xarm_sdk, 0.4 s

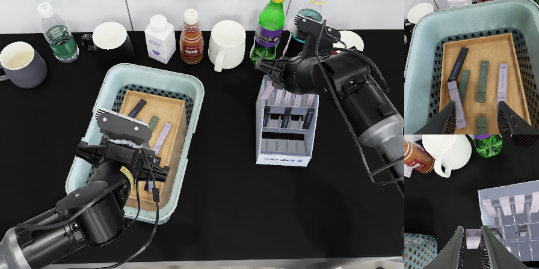R 387 -174 229, 54 15 -83, -20 -93 -30, 13. L 261 101 229, 71 -10 -70, -29 -94 -17, 36. Camera -5 4 856, 40 -3 -91, -6 -100 1
right.set_servo_cartesian([387.4, -174.1, 229.5, -160.3, -28.3, -21.8])
right.set_gripper_position(109)
left.set_servo_cartesian([261.2, 101.2, 228.9, -166.5, -44.0, -26.8])
left.set_gripper_position(306)

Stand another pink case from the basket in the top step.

right.set_servo_cartesian([409.5, -183.1, 193.4, -173.5, -37.6, -7.9])
right.set_gripper_position(71)
left.set_servo_cartesian([252.1, 132.9, 193.1, -181.0, -32.9, -0.8])
left.set_gripper_position(313)
